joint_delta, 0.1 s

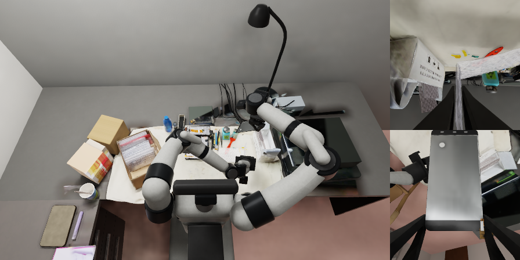R joints -112 59 -90 -108 13 68 -91, 352 -267 400, -10 -16 -98, 86 -52 0, 72. L joints -69 -16 -110 -94 -61 33 -70, 305 -240 122, 64 -18 -75, 19 98 -8, 10. Camera -182 25 1226, 52 0 -85, -2 -100 -1

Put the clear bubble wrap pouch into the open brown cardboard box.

R500502500495500502505459 L421543543436525444472490
